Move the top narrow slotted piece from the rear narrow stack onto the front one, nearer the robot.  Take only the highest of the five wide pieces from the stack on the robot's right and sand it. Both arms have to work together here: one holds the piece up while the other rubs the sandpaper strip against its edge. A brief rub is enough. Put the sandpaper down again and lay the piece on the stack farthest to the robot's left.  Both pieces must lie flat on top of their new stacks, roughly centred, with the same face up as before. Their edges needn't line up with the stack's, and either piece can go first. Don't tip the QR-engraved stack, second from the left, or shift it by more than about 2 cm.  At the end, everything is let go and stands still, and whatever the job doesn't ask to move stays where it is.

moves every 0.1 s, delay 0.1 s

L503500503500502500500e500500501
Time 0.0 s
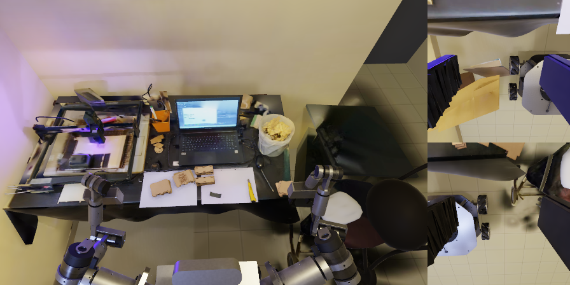C556 R607795359502600498600498502072e615776320 L382793352499600502600501502072e380777314

L511502509501507499500e502499503
L521504518502513496500e504498505
L532505526502518495500e506496508
L543506532503523493500e508494511
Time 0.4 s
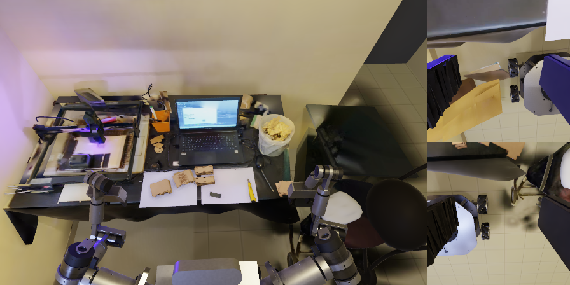C556 R606795359502600498600498502072e615776320 L387794358503600504599498490072e381776315

L553507535504527491500e509493512
L562508536505528490500e510492513
L569508534506529489500e511491514
L575507531506530487500e512490515
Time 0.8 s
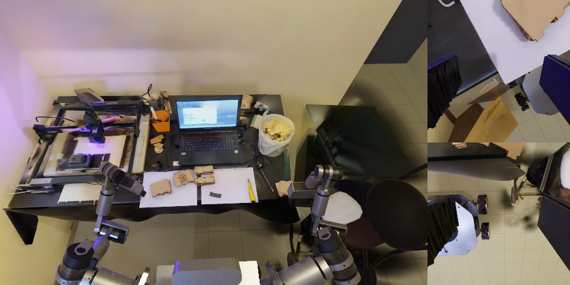C556 R606795359502600498600498502072e615776320 L411798375519598508587487452072e384773320

L578506527507529486500e513488515
L578504524508527485500e513488515
L576503522509525485500e514487515
L573501520509521485500e514486514
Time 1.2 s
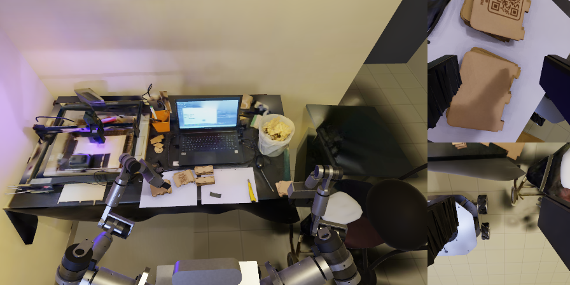C556 R606795359502600498600498502072e615776320 L443800389544590507555480419072e389769327

L568499519509517486500e514486514
L560498520510514487500e513486513
L552498520511511488500e512487511
L544498520510508490500e511488510
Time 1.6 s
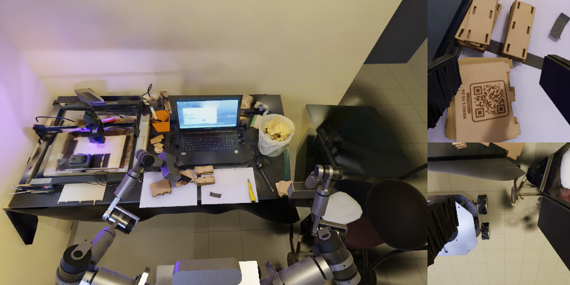C556 R606795359502600498600498502072e615776320 L471800400564577509530486406072e394763332

L536497520509506491500e511488509
L527497519509504493500e509490507
L520498516507502495500e507492506
L514499511505501497500e505494504
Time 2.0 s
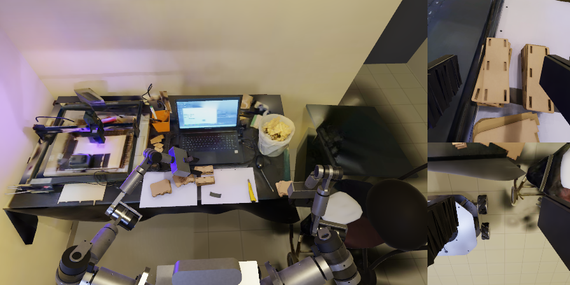C556 R606795359502600498600498502072e615776320 L484799410573567514522496403072e398759336

L508500506503501499500e503496502
L503501501e501498501
hold
hold
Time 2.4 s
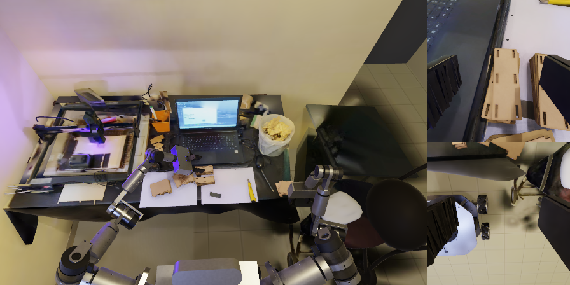C556 R606795359502600498600498502072e615776320 L487799413575565516522499402072e399758337

hold
L501500498
hold
hold
L503503499500500500484
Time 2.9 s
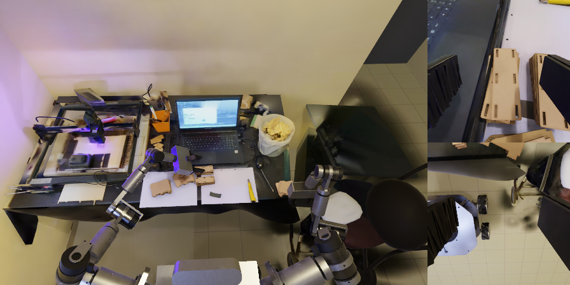C556 R606795359502600498600498502072e615776320 L487799413574565516522499402072e399758337

L506506499500500500484
L506507498
L505507498
L505506498
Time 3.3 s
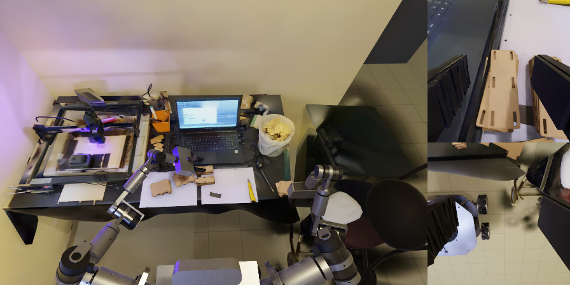C556 R606795359502600498600498502072e615776320 L489800412575564516522499402056e400758337

L503503499
L502503499500501500488
L503505499500501500488
L503505499
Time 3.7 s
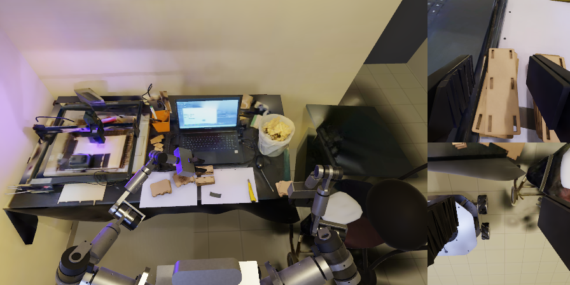C556 R606795359502600498600498502072e615776320 L490803412575565516521500402046e401758336

L502504499
L502504500
L502503500
L502503499
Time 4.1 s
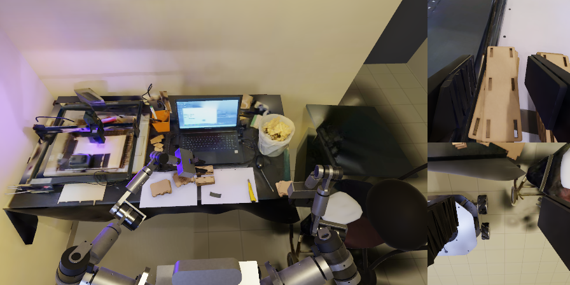C556 R606795359502600498600498502072e615776320 L491804412575565516521500402044e402758336

L502502499
L501502499e496497502
L501503499e496497503
L501503499
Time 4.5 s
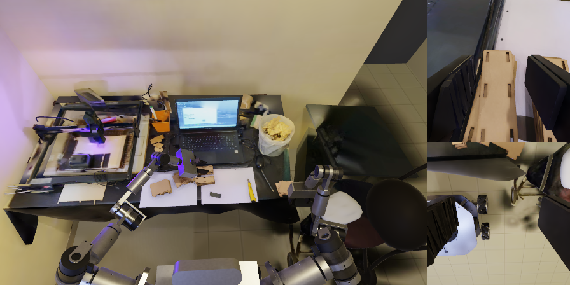C556 R606795359502600498600498502072e615776320 L493805411575564515520499402044e403758337

L501503500
L501502500
L501502499
L500502499
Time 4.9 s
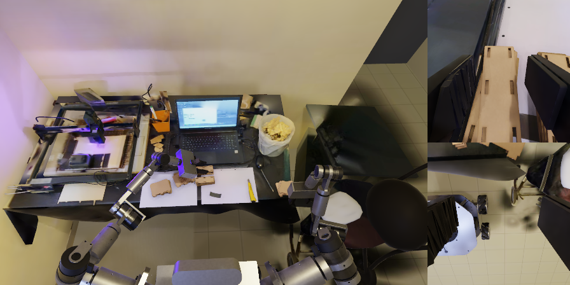C556 R606795359502600498600498502072e615776320 L492806411575565515521499402044e402757337

L500503500
L500503500
L500503499
L500502499
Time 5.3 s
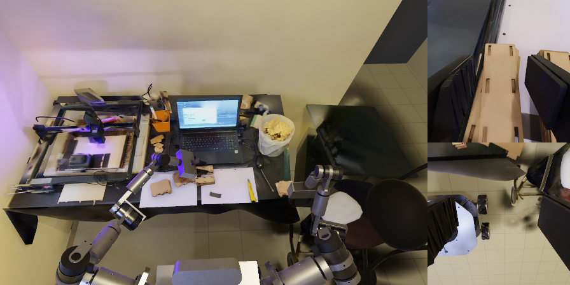C556 R606795359502600498600498502072e615776320 L492807412575565516521500402044e402757337

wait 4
L500501500
L500502500
hold
hold
hold
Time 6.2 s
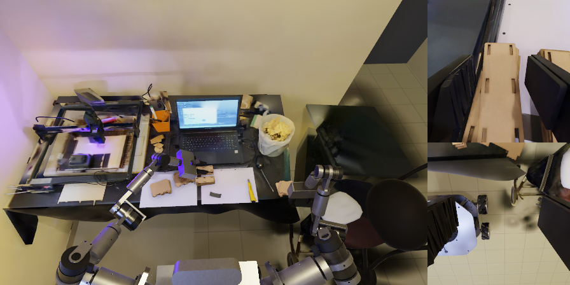C556 R606795359502600498600498502072e615776320 L492808412575565516520500402044e403757337

hold
hold
L500501500
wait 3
L500500500500500500495
L500500500500500500495
L500500501500500500495
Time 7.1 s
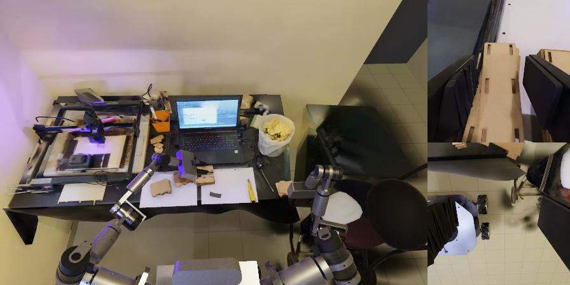C556 R606795359502600498600498502072e615776320 L492808412575565516520500402040e403757337

L500500500500500500495
L500500500500500500495
L500500500500500500495
L500500500500500500495
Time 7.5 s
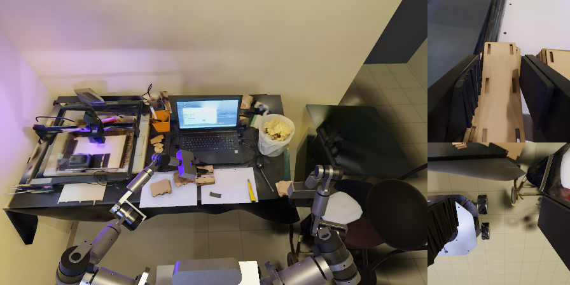C556 R606795359502600498600498502072e615776320 L492808412575564516521500402034e403757337

L500500500500500500495
L500501500500500500495
L500493500500500500509
L500485500
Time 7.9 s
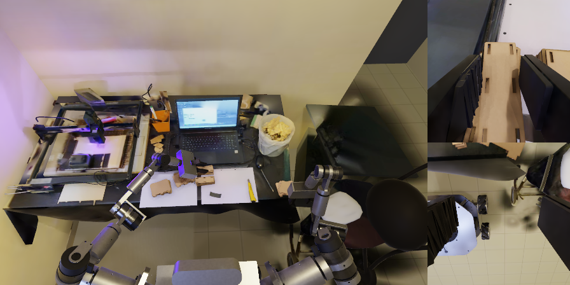C556 R606795359502600498600498502072e615776320 L493808412575564516520500402033e403757337

L500484501
L500485501
L500491500
L500498500
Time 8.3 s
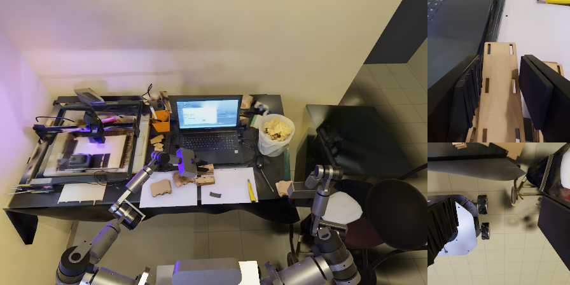C556 R606795359502600498600498502072e615776320 L493802411575564515520499402033e402757337

hold
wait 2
L500500494500501500500
L501501488500503500500
L501501490
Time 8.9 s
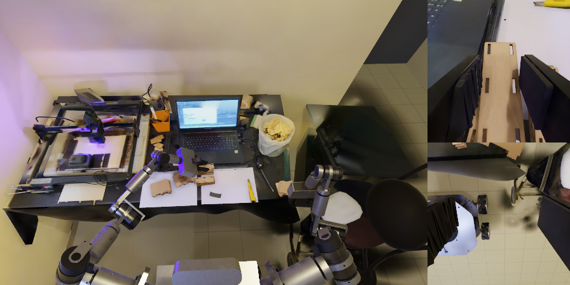C556 R606795359502600498600498502072e615776320 L494801410576564514519500402033e401757337

L500501490500502500500
L501501487500503500500
L501502486500504500500
L501502486500504500500
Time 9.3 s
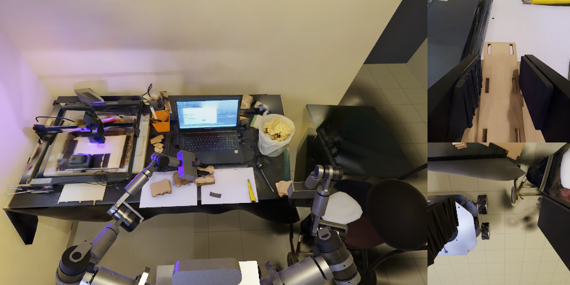C556 R606795359502600498600498502072e615776320 L494801405576564511515500401033e400759335

L501501489
L501502489500502500500
L501504487500503500500
L501505487500503500500
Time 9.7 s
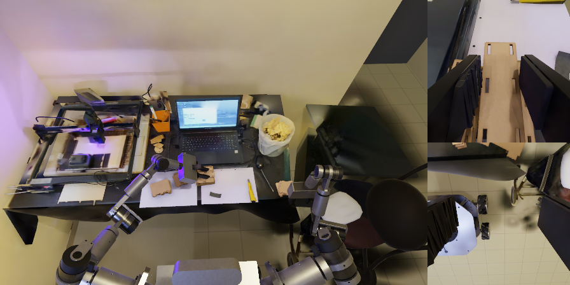C556 R606795359502600498600498502072e615776320 L495802400576564508510500401033e399761334

L500504490
L500506495e496500500
L500509498e497499501
L499510499
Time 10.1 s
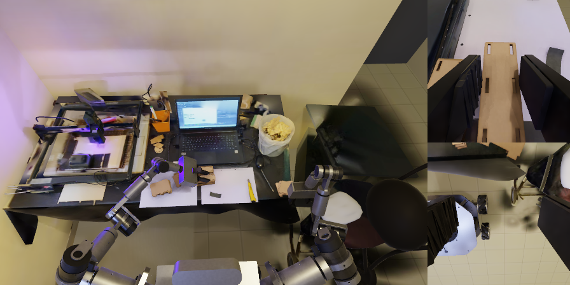C556 R606795359502600498600498502072e615776320 L496804396577564506508500400033e397762333

L499510499
L500505500500501500516
L500501500500501500516
hold
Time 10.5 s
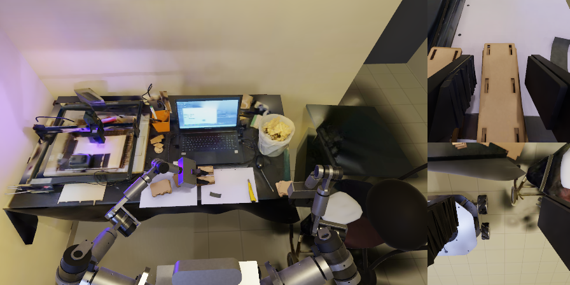C556 R606795359502600498600498502072e615776320 L494808396576564506508500400047e397763332

hold
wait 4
L500493500
L500485500
L497476500500500500507
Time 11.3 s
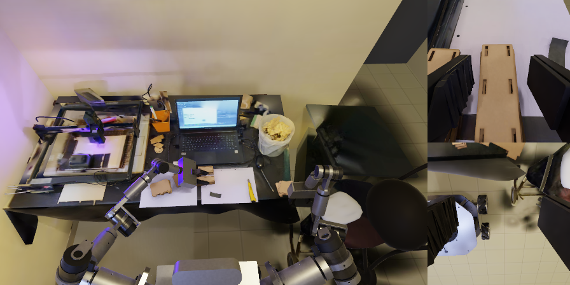C556 R606795359502600498600498502072e615776320 L495806396576564506507500400049e397762333

L493470500500500500507
L493475501500500500507
L494482501500500500505
L497491501
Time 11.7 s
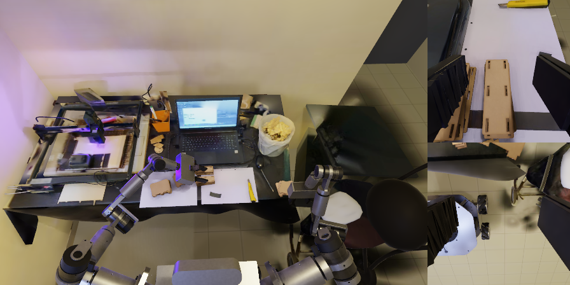C556 R606795359502600498600498502072e615776320 L493796395576564505507500400060e394760334

L499498501
hold
hold
R500500502500498500500e500500501
R500501506500493500500e501499502
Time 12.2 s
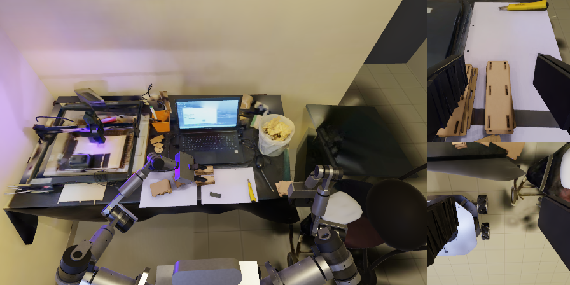C556 R606795359502600498600498503072e615776320 L492794396576564505507500400060e393760335

R500503511500486500500e503497503
R499504516500481500500e504496505
R499505520500476500500e505495507
R499506522500473500500e506494508
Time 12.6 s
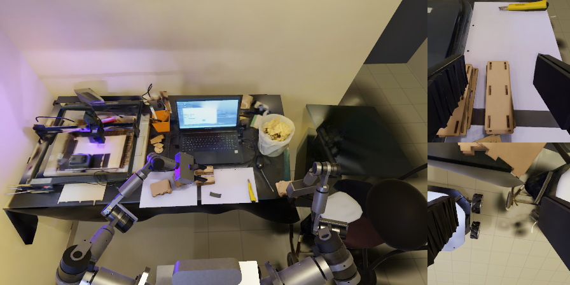C556 R606797365502600499597499526072e616775322 L492794396576564505507500400060e393760335

R499508523500471500500e507493508
R499509524500470500500e507492508
R499509523499471500500e506492509
R499508522499472501500e506492509
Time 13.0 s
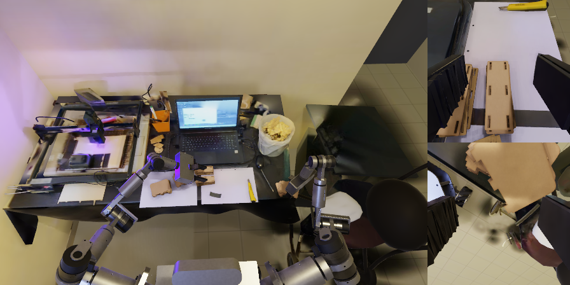C556 R605800375502600499575499566072e619772325 L492794396576564505507500400060e393760335

R499508520500475501500e506492508
R500508517500478501500e506494506
R501507514500482500500e505494505
R501505510500487500500e503496504
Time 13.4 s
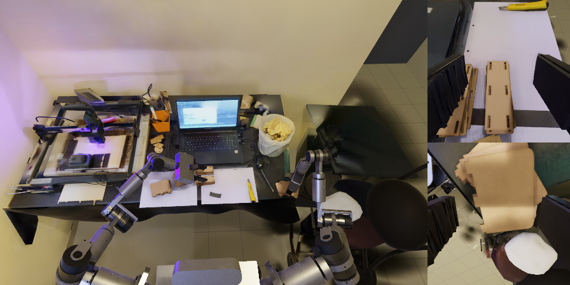C556 R604804383500600499547500588072e621769328 L492794396576564505507500400060e393760335

R500503505500492500500e502497502
R500501502e501499501
hold
hold
